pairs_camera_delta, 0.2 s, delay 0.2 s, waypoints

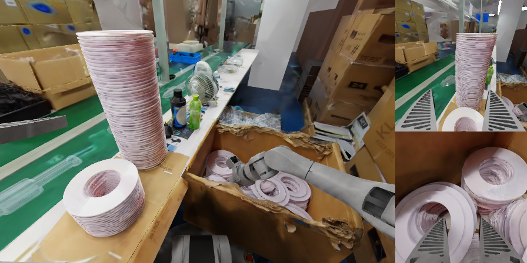R 146 284 833, -24 50 83, 87 -27 41, 75. L -306 -17 282, 0 -26 96, 100 0 0, 119. Base. Camera 543, 2 -81 -59

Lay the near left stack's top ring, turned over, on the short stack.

R: position x=-2 y=+0 z=+0 rotation rx=+0.1 ry=-0.5 rz=-0.1 grip=-36 | L: position x=+0 y=+0 z=+0 grip=-1 | base forward=+0 left=+0 turn_left=+0.0
